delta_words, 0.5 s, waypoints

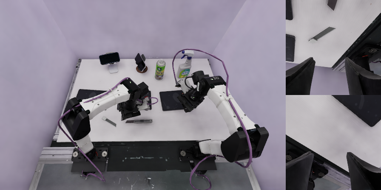R 266 693 342, -18 97 17, 76 2 65, 59. L -113 722 305, -14 99 -2, 31 3 -95, 51. Camera 857, 0 86 52, 100 0 0

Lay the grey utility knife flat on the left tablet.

R right 112 up 46 away 12 tipaway 1 cw 14 tipright 1 open 1 L right 81 down 67 tipnear 3 cw 16 tipleft 7 open 5
